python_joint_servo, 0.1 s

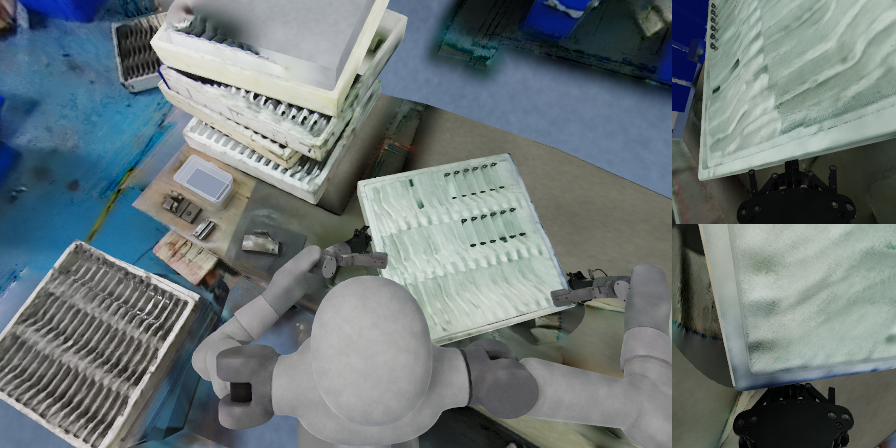R joints -56 77 31 -67 -21 -44 42, 237 -647 69, 21 9 -97, 94 26 22, 0. L joints -18 25 53 -97 28 19 -30, 418 -48 66, 49 -62 -61, -79 -1 -62, 0. Camera 11 49 1256, 36 1 -93, -3 -100 -2
right.servo_j([-0.981, 1.336, 0.548, -1.168, -0.371, -0.773, 0.731])
right.gripper.move(0.000)
left.servo_j([-0.306, 0.440, 0.924, -1.685, 0.486, 0.329, -0.524])
left.gripper.move(0.000)

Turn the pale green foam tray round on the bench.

right.servo_j([-0.999, 1.235, 0.634, -1.226, -0.372, -0.775, 0.788])
left.servo_j([-0.358, 0.398, 0.942, -1.620, 0.509, 0.279, -0.513])
